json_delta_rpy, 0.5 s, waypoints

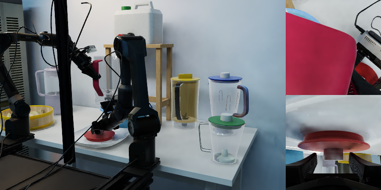R 164 5 46, 35 78 -51, -92 40 -1, 65. L 229 59 264, 25 -66 -71, -94 -35 0, 18. Camera -817 -725 421, 87 46 -18, 47 -88 -1

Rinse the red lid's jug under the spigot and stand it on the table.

{"right": {"position": {"x": -3.8, "y": -7.7, "z": 57.2}, "rotation": {"roll": 1.1, "pitch": 1.9, "yaw": -1.2}, "grip": 0.43}, "left": {"position": {"x": 58.7, "y": -47.8, "z": -4.5}, "rotation": {"roll": -0.8, "pitch": -1.1, "yaw": -4.5}, "grip": 0.00}}
